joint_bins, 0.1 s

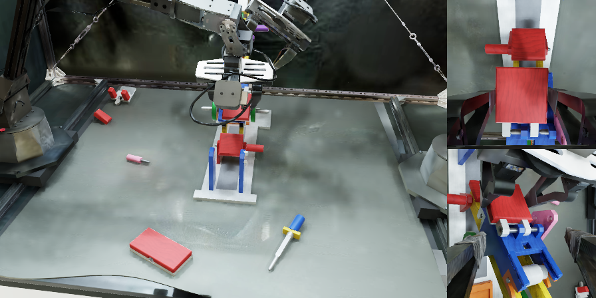R joints -34 7 5 45 74 -147, 114 -40 226, -52 47 -71, -4 82 57, 66. L joints -1 26 -14 19 79 84, 68 -11 146, 29 -1 -96, -1 100 -1, 58. Camera -745 -87 587, 82 11 -56, 13 -99 0

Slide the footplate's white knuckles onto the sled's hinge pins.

128 128 128 128 128 128 253 128 127 129 128 127 128 66
